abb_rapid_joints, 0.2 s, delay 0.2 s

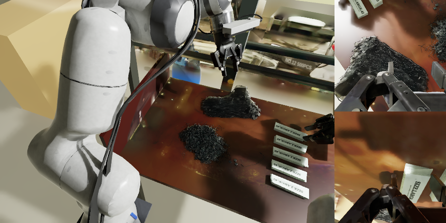R joints 103 -55 -123 -119 -17 142 -98, 559 -329 28, 10 56 -82, -99 14 -3, 52. L joints -8 30 -2 -86 -27 100 -55, 597 33 212, -33 -41 -85, -79 61 1, 59. Camera -119 12 731, 61 25 -75, 37 -93 -1
T_ROB_R: MoveAbsJ [103.2,-54.8,-122.7,-119.1,-17.0,142.0,-98.1], vmax, fine, tool0;
T_ROB_R: g_MoveTo 51.9;
T_ROB_L: MoveAbsJ [-8.1,30.5,-1.7,-86.2,-27.3,99.7,-54.7], vmax, fine, tool0;
T_ROB_L: g_MoveTo 58.7;

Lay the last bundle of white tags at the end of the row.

T_ROB_R: MoveAbsJ [95.8,-49.6,-115.1,-122.0,-15.9,135.5,-96.0], vmax, fine, tool0;
T_ROB_R: g_MoveTo 51.5;
T_ROB_L: g_MoveTo 58.8;
